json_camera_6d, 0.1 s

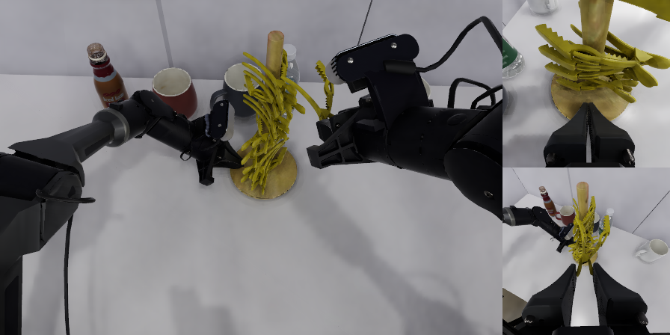R 100 -50 477, -34 -17 92, 90 -36 26, 23. L -28 -9 800, 70 37 61, -1 86 -51, 0. Camera 695, 2 -53 -85
{"right": {"position": [0.100, -0.050, 0.477], "rotation": [-0.288, -0.916, -0.279, 0.895, -0.361, 0.261], "gripper": 0.023}, "left": {"position": [-0.028, -0.009, 0.800], "rotation": [0.712, -0.350, -0.609, -0.011, 0.861, -0.508], "gripper": 0.000}}

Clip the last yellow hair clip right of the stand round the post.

{"right": {"position": [0.081, -0.060, 0.478], "rotation": [-0.303, -0.909, -0.288, 0.888, -0.378, 0.261], "gripper": 0.000}, "left": {"position": [-0.032, -0.003, 0.806], "rotation": [0.729, -0.346, -0.590, -0.014, 0.855, -0.518], "gripper": 0.000}}
